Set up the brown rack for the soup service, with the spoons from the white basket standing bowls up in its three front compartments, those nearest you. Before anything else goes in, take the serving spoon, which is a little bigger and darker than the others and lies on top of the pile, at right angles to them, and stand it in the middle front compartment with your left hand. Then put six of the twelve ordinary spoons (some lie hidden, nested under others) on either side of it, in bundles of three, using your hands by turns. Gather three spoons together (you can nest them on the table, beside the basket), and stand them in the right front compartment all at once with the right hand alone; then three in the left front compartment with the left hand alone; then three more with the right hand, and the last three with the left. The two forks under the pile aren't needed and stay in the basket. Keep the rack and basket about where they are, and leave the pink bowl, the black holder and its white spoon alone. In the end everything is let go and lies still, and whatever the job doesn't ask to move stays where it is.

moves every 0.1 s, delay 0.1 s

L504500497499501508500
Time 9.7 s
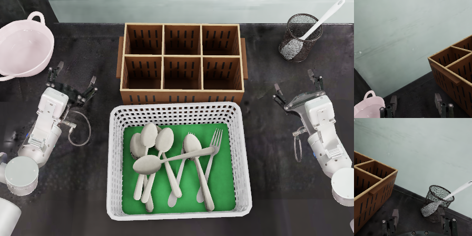C565 R560686359476510597591466526070e594661220 L440685364529510595589533469071e399660227

L508500494499502516500
L511499492499503519494
L511499492499504519494
L510497492499504519494
L510498493499504519500
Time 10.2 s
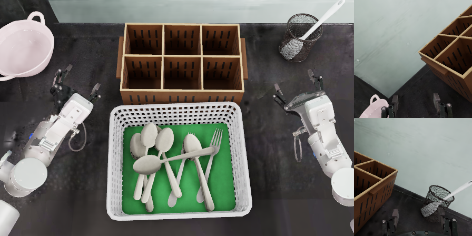C565 R560686359476510597591466526070e594661220 L444686360528522593572559464065e395657227

L511498493499505518495
L511498492499506518500
L511498492499506518495
L511498493499506518500
L511498493499507518500
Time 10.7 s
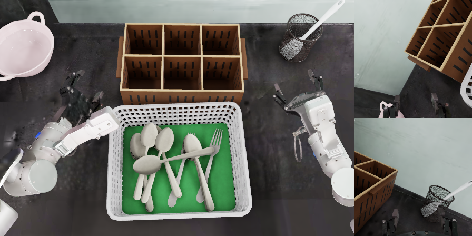C565 R560686359476510597591466526070e594661220 L448687356528532591548577458059e390652229

L511498493499507518500
L510498493499507518495
L511497493498508518495
L510497493498508517494
L510497493499508517500
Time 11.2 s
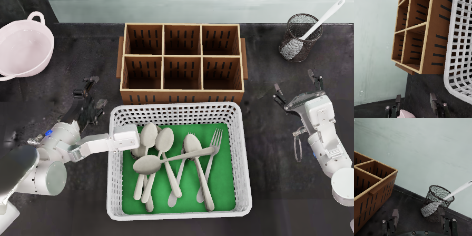C565 R560686359476510597591466526070e594661220 L453687352527544586514586452053e386647234

L510499493499509517495
L511498493499510517500
L510498493499510517495
L510499493498510516500
L510499494498510516495
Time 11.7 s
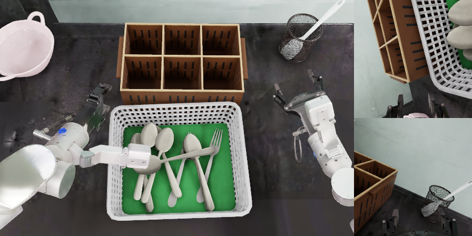C565 R560686359476510597591466526070e594661220 L458688347525556579475583450045e385641241

L510499494499511516500
L511499493499511515495
L511499493498511515500
L512499493498512515500
L512499493498513515500
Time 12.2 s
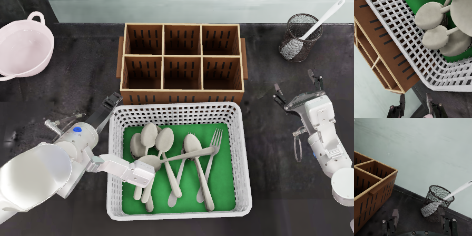C565 R560686359476510597591466526070e594661220 L462688344523564573445571455040e385637247

L511499493498513514495
L511499494498513514495
L511499493498513514494
L511499493498513513500
L511500494498514513495
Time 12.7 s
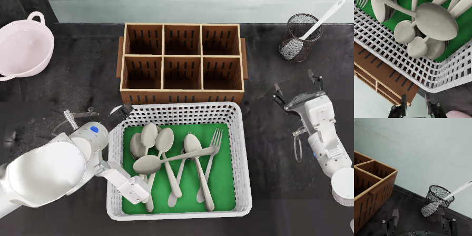C565 R560686359476510597591466526070e594661220 L466689340521573565420551468034e387633253

L511500494498514513500
L510500494497514513495
L510500494497515513500
L509500494498515512500
L509500494498515512500
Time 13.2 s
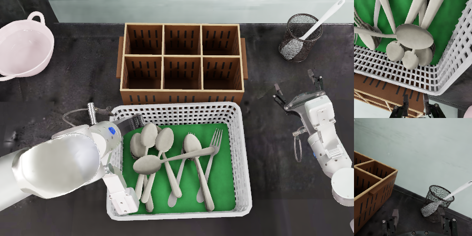C565 R560686359476510597591466526070e594661220 L472690335519581555404527493027e391630260

L509500494497515512495
L510500494497515511495
L510500494497515510494
L509500494497516510500e509485516
L509500495497516510495e510484516
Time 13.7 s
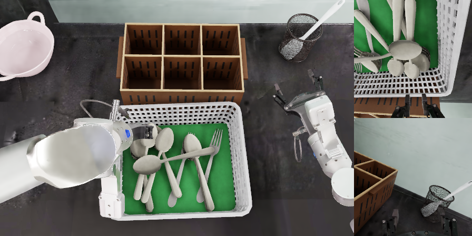C565 R560686359476510597591466526070e594661220 L476691331516587546402509517021e395627266

L509500495497516510500
L510500494497516509500
L510500494496517509500
L510501494496517509500
L510500494497517508500
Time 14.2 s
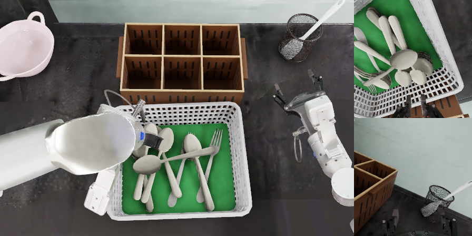C565 R560686359476510597591466526070e594661220 L481692327513593535412495546017e400621272

L509501494496517507500
L509501494496517507500e514482513
L509500494496517507500e515478514
L508499495497518508500
L508500495496518507500
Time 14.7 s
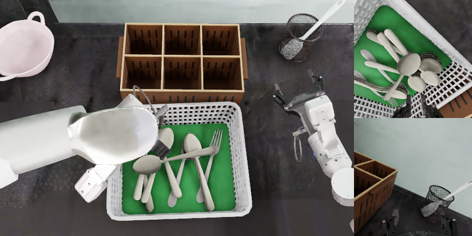C565 R560686359476510597591466526070e594661220 L485693323510597524432489573017e407614278

L509501493495517506500
L506500497498509503500e511481508
L505500498498509502500e510478507
L503499498498512504500
L504499497498511504500
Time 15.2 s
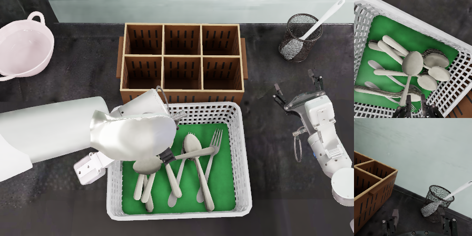C565 R560686359476510597591466526070e594661220 L489693319507599515455490589017e415607282

L505500496497510503500
L504501497497511503500e517472507
L504500498497511503500e520468506
L501498502499508503500
L500498503501503502500
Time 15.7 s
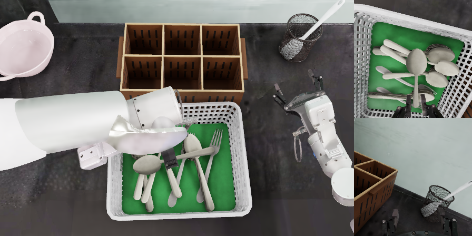C565 R560686359476510597591466526070e594661220 L492694317506600508471494596017e421598285

hold
Le502495500
Le502495500
hold
hold
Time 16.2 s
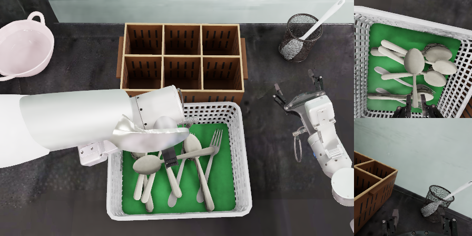C565 R560686359476510597591466526070e594661220 L492694317504600509473493596017e423596285

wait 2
L500515501
L500530502
L498528500
L498522500e513497502
L500522502e515495503
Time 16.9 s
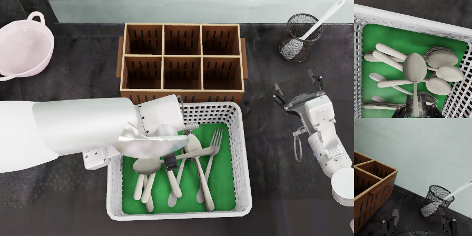C565 R560686359476510597591466526070e594661220 L492703317505600508473493596017e425600285

L497516504
L498511502
L499506500500499500482
L499503500499499500482
L500501499499499500492e502496500
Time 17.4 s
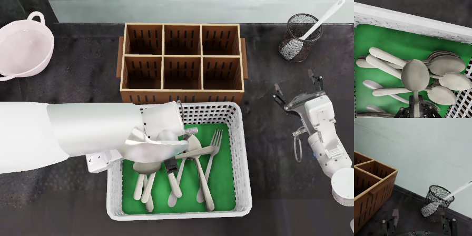C565 R560686359476510597591466526070e594661220 L492708318505599509473493596008e429599286

L500501500500500500492
L499500500500500500492
L499492499
L499484499
L500476501
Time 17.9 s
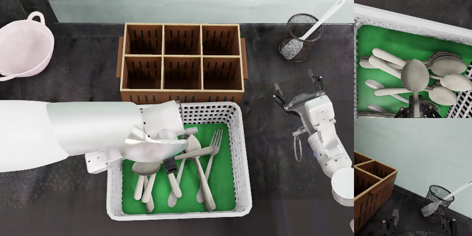C565 R560686359476510597591466526070e594661220 L491706318504600508472493596008e429596286

L500472500
L500469500e500469496
L501468500e502466495
L499480503
L499493502
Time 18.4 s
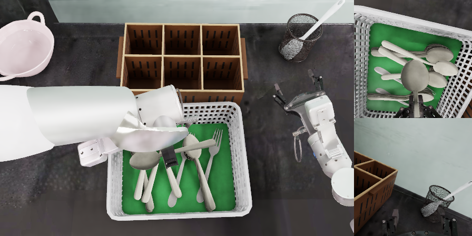C565 R560686359476510597591466526070e594661220 L492693318505599509472493596008e427587285

hold
hold
hold
L500496503502492499492
L501492506503484498492
L502491506503481496492
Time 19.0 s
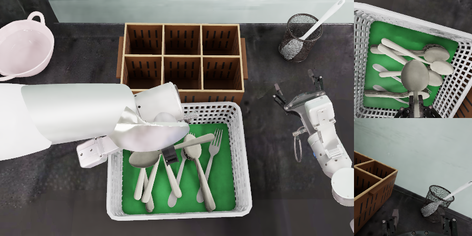C565 R560686359476510597591466526070e594661220 L491691319505599512461491591008e427585284

L502491506503481496492e500489497
L502491506503481496492e502485497
L500489510505482497492
L500490509504482496492
L499490508504481496492
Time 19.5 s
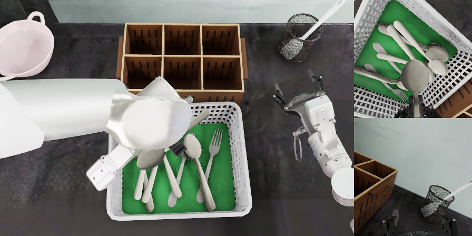C565 R560686359476510597591466526070e594661220 L493687322507598518433491574008e425583283

L500490509504481496492
L500490508503481495492
L501489508503481494492
L501489508504482494492
L501489508504482494492
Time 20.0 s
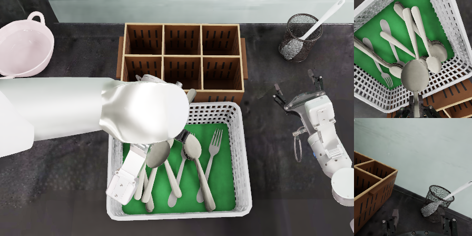C565 R560686359476510597591466526070e594661220 L493682326508596526411495545008e423581282

L501490507503481493492
L501490507503482493492
L501490507503482493492
L501490506502482492492e491508500
L501491506502482492492e491510500
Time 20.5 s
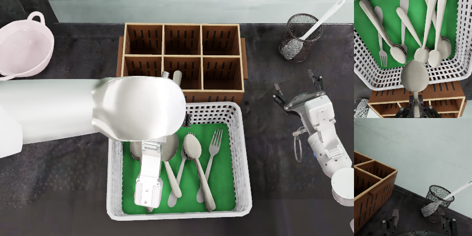C565 R560686359476510597591466526070e594661220 L493677330510593535401505513008e420581282

L502492506502481492492
L502492505502482492492
L501491505502483491492
L501491506502483491492
L501491506502482491492
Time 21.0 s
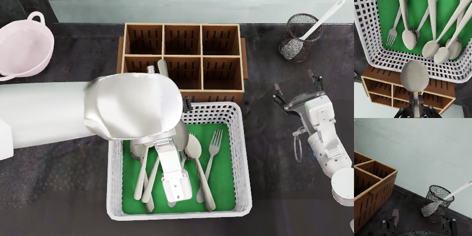C565 R560686359476510597591466526070e594661220 L494671334511589543405523478008e416585281

L501492505502482490492
L501492505502483490492
L502492506502483490492
L502491506502483489492
L502491505502484489492
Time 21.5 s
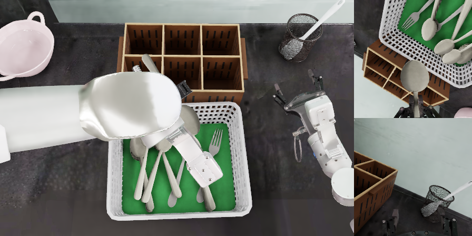C565 R560686359476510597591466526070e594661220 L494667337512586550421538453008e414588281

L501492505501484489492
L502492506501484488492
L501492506502484488492
L501492505502484488492
L502492505501484487492
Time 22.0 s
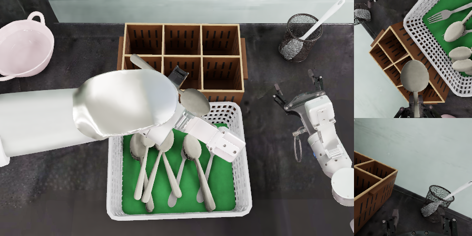C565 R560686359476510597591466526070e594661220 L495662341513581557448555435008e412593281

L502492506501484487492
L501493506501485487492
L502494505501485487492
L501496507501485487492
L503498507501486486492
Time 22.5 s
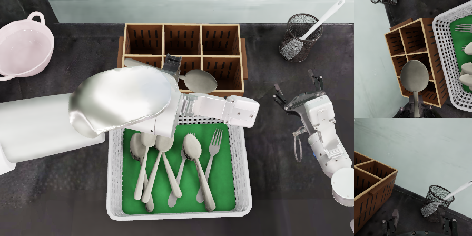C565 R560686359476510597591466526070e594661220 L495657345515576564482565426008e411602281

L502501508500488486492
L500503505499491492492
L498502507500488492492e505465504
L497496514503485490492e505480504
L496496517503482486492e503503501
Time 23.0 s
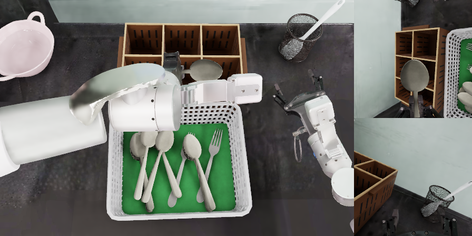C565 R560686359476510597591466526070e594661220 L497657348518573566509566425008e411606281

L498499515502483485492
L502502512501486485492
L503505509500487485492
L502505509500487485492e504525496
L502505509500487484492e503517497
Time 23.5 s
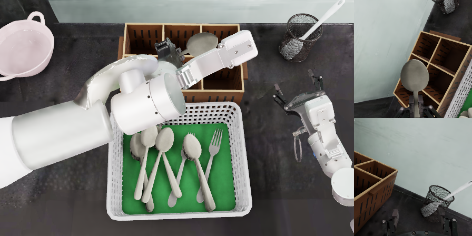C565 R560686359476510597591466526070e594661220 L497656355517565574547561436008e413616280

L501501512501487485492
L502502510500488484492
L503503510500489483492
L502504510500488484492e503509498
L502504510500488484492e504508498
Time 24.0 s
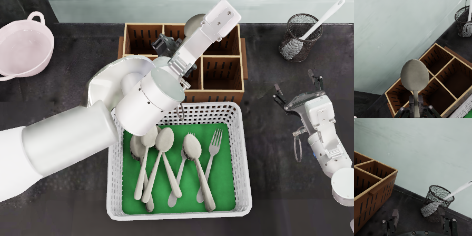C565 R560686359476510597591466526070e594661220 L498656361518559579576543451008e415626278

L502501511501489484492
L501503511500489483492
L501504509500491485492
L501503508500492487492
L501502507500493489492
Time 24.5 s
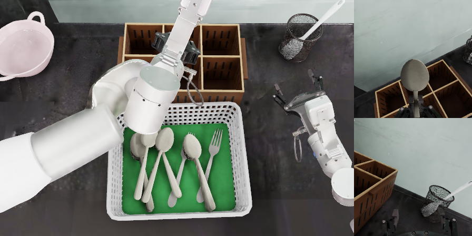C565 R560686359476510597591466526070e594661220 L499656367519552584593517469008e417632276

L502502506500494490492
L502502506500494490492
L501502507500494489492
L500502504500496493492
L500503501
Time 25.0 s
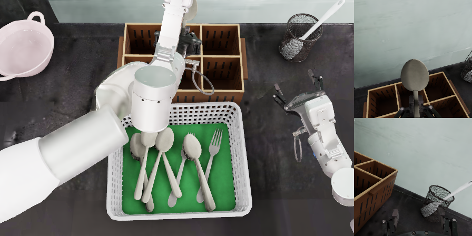C565 R560686359476510597591466526070e594661220 L500656370519548586597502478008e419636275

hold
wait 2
L502516500
L503530499
L503531497
L502530497
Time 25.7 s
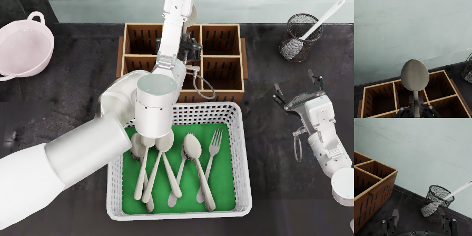C565 R560686359476510597591466526070e594661220 L500663370519548586598500479008e420638273

L502533498
L502531497
L501527498
L501525499
L501526498
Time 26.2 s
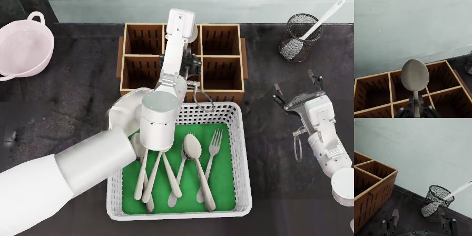C565 R560686359476510597591466526070e594661220 L501678370519548586598500479008e422642271

L501518498
L501514499
L501513499
L501513499
L501511499
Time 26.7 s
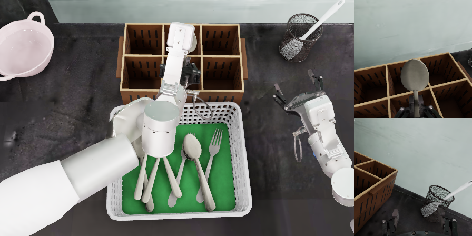C565 R560686359476510597591466526070e594661220 L501685370519548586598500479008e423645270

L501509499e503506496
L501507499e502506496
L501507499
L500507499
L500507499
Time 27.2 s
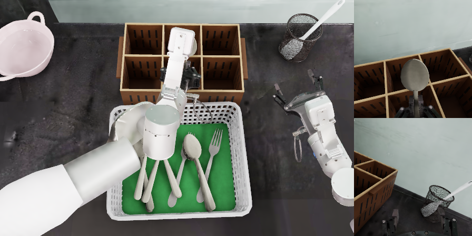C565 R560686359476510597591466526070e594661220 L501688370519548586598500479008e424646269

L501505499500500500514
L501503499500500500511
L501502499500501500508
L500502499
hold
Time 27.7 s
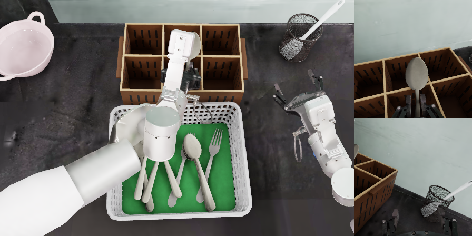C565 R560686359476510597591466526070e594661220 L501689370519548586598500478018e424647268

hold
hold
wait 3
R490499491492500500493 L499489491
R480497483485499501493 L497479482
R474492479484498501488 L493475479
